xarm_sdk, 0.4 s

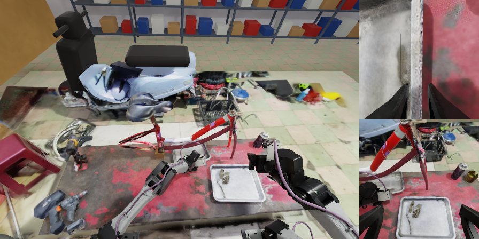R 277 -299 497, 83 -3 -56, -2 -100 3, 90. L 467 -68 31, 46 -32 -83, -89 -21 -42, 22. Camera -44 80 1101, 66 -4 -75, -3 -100 3
right.set_servo_cartesian([277.1, -298.5, 497.5, 177.2, -55.7, 1.4])
right.set_gripper_position(850)
left.set_servo_cartesian([467.4, -67.9, 30.7, -153.3, -22.2, -87.7])
left.set_gripper_position(209)

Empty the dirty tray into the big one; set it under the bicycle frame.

right.set_servo_cartesian([277.1, -298.5, 497.7, 177.2, -55.8, 1.4])
left.set_servo_cartesian([456.4, -61.2, 36.9, -154.3, -21.6, -87.6])
left.set_gripper_position(455)
